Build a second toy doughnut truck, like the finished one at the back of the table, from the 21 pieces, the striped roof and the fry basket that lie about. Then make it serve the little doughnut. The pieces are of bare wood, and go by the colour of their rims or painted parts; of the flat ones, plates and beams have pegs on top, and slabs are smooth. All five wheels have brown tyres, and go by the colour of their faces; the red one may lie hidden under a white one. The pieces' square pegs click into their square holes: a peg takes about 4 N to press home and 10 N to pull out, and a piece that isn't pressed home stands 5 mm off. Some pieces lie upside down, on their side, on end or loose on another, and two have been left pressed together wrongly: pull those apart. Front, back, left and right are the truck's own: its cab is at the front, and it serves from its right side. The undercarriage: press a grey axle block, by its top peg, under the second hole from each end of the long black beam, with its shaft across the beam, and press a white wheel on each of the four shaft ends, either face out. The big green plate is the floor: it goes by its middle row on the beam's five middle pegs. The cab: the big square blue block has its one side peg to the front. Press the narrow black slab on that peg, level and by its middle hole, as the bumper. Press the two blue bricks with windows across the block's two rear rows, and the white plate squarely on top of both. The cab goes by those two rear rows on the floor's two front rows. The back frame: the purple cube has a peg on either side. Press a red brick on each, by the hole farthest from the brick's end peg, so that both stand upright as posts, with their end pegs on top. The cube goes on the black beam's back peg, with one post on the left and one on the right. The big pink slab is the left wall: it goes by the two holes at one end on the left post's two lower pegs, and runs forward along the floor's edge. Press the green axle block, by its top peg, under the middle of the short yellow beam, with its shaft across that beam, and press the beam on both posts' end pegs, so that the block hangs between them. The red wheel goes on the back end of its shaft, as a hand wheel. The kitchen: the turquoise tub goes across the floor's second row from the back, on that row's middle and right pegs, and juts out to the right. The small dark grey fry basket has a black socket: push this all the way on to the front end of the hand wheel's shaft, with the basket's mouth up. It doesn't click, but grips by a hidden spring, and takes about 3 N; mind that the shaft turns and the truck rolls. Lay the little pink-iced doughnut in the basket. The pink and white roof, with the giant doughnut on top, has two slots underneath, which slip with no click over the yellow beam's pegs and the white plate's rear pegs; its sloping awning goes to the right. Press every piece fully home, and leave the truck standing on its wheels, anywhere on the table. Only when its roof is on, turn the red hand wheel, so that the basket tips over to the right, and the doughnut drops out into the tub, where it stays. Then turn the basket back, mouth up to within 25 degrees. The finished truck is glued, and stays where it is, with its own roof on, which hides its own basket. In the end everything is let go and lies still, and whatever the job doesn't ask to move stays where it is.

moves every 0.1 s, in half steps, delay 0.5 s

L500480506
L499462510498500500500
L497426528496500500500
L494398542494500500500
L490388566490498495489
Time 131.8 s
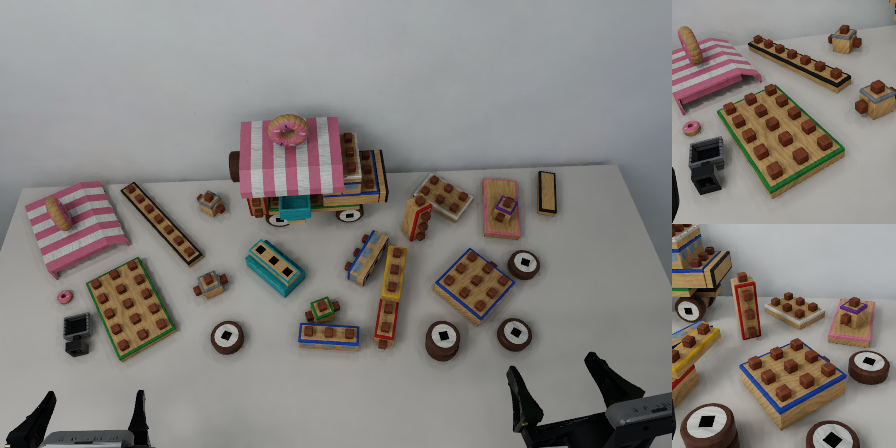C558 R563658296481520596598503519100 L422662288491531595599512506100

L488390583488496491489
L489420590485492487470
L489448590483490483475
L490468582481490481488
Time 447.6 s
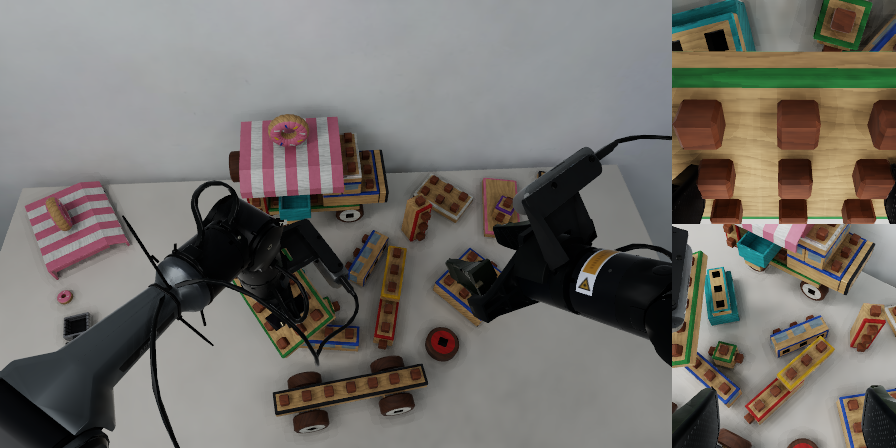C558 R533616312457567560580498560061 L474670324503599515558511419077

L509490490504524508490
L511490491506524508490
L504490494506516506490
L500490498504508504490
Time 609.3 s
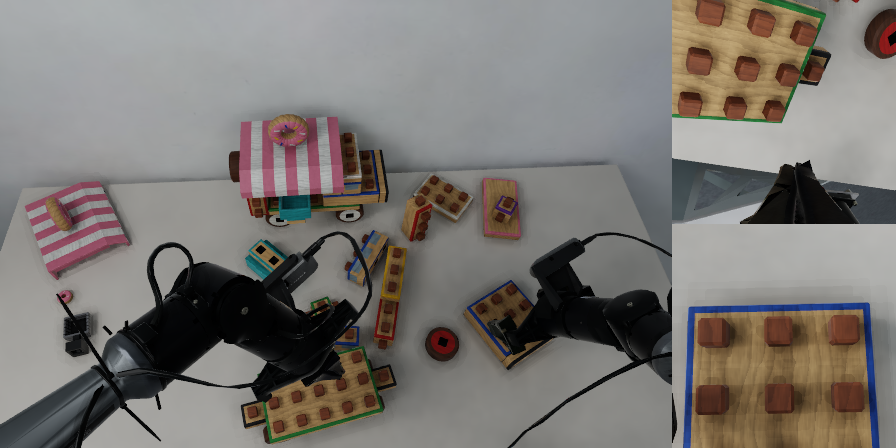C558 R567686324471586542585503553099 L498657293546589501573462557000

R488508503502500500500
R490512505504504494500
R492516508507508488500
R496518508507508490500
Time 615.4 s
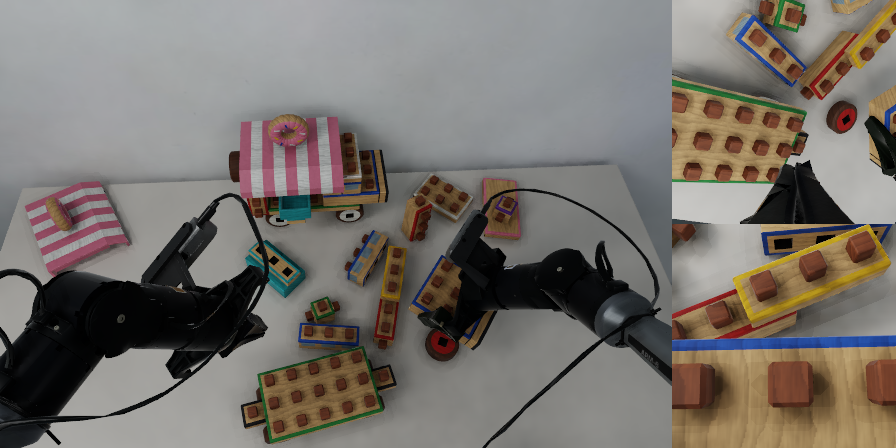C558 R533677327449580531551499586096 L475645302544585529564448557000

R440470453502462498490 L496502496
R450474459502470498490 L496502496
R451482451500468496490 L498502496
R449488445500464496490 L498502496
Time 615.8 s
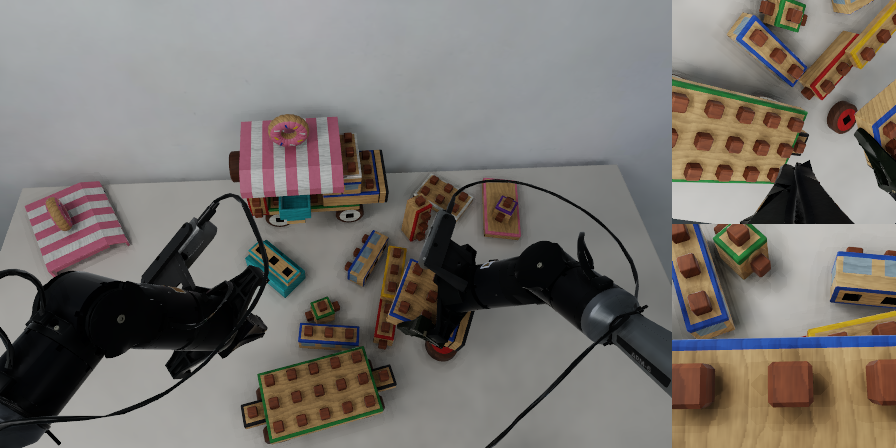C558 R522672321443580521532498595096 L475645302544585529564448557000

R458488456498470496490 L498502496
R459494448498468494490 L498502496
R461496444498466492490 L498502496
R467496452498470494490 L498502496
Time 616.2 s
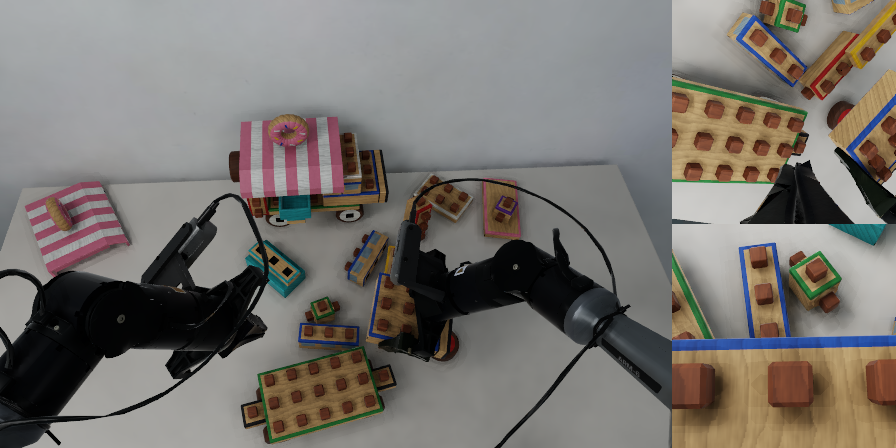C558 R515670315442581512516497599096 L475645302544585529564448557000

R471496452498472494490 L498502496
R474496459498476496490
R478496461500478496490
R482496467498480496490
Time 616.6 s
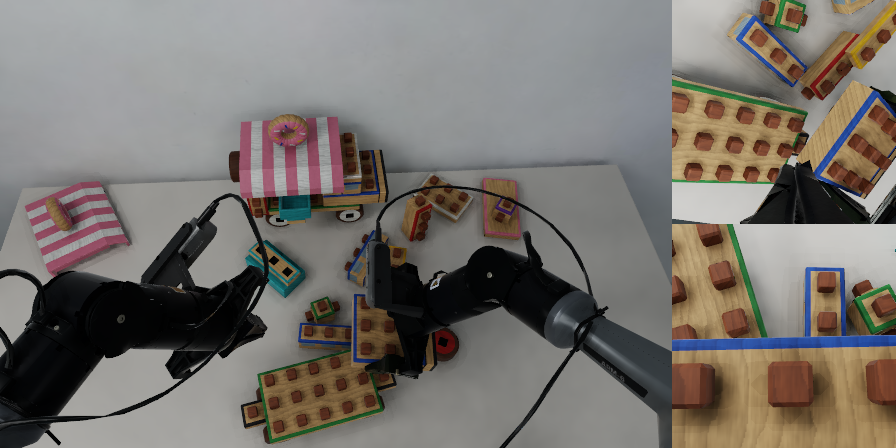C558 R507670305444583499495498600096 L475645302544585529564448557000

R487494479500486498490
R493498488500490498490
R494502492500492498490
R494506492500494498490
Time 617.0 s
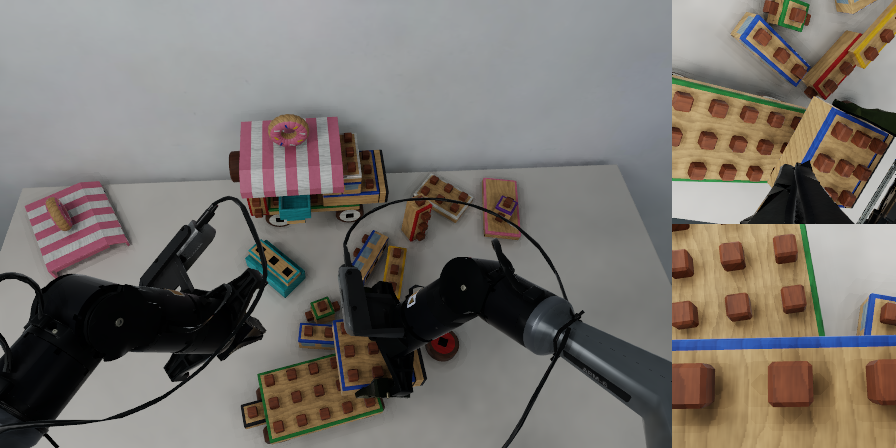C558 R504671299447584492484499599096 L474645302544585528564448557000

R494508494500494500490
R496504496
R498506498
R498508498
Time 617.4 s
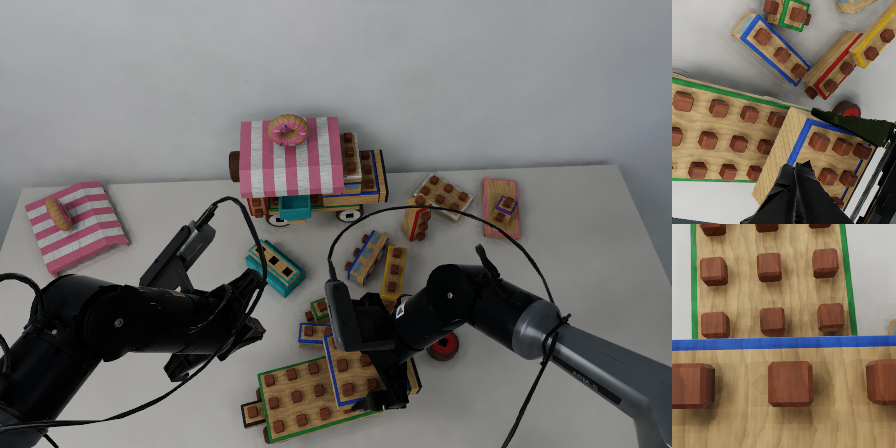C558 R502673296449585488478500597096 L474645302544585528564448557000

R496504500
hold
R496496502
R498494502
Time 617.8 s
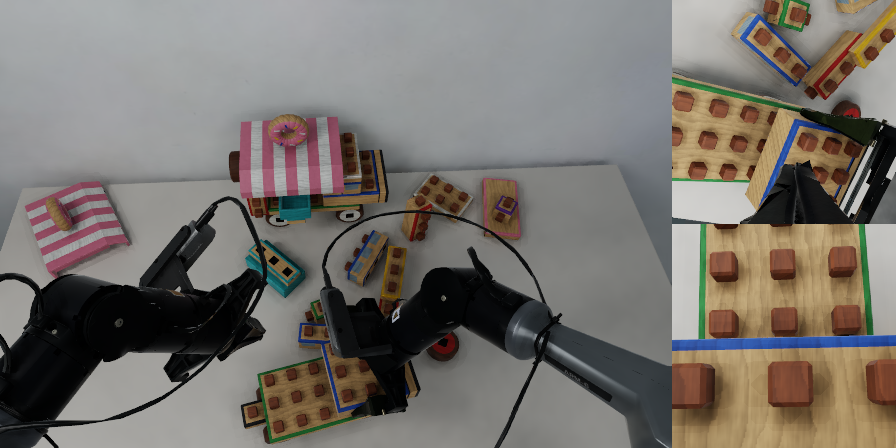C558 R502674295450586486475501597096 L474645302544585528564448557000

R498494502
R498494502
R498494502
R498494502
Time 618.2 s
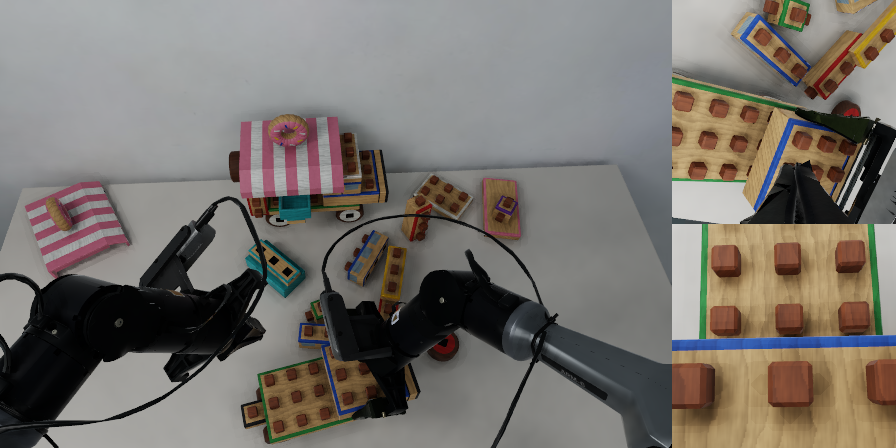C558 R502675295450585486474501597096 L474645302544585529564448557000

R498494502
R498494502
R498496502
R498496502
R498494502
R498494502
R498496502
R498496502
R498496502
R498496502
R498496502
R498496502
R498496502
R500496500
hold
hold
hold
R500498502502500500490
R500502502
R502502502504498498490
R502504500
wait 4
R504502500
